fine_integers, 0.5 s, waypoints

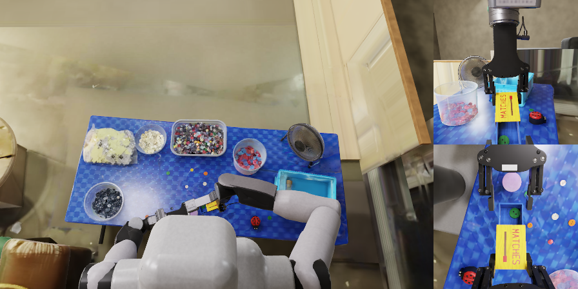R 255 -43 168, -2 9 -100, 97 26 0, 42. L 235 39 127, 26 -96 -9, -97 -26 0, 51. Camera 58 -22 1419, 34 -2 -94, -2 -100 1
25544,-4263,16801,-18668,-24352,-834,4178,23452,3878,12682,14720,-11342,13510,5115

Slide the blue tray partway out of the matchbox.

25543,-4249,16813,-18680,-24348,-841,0,22923,5529,14036,14746,-11328,13511,5170
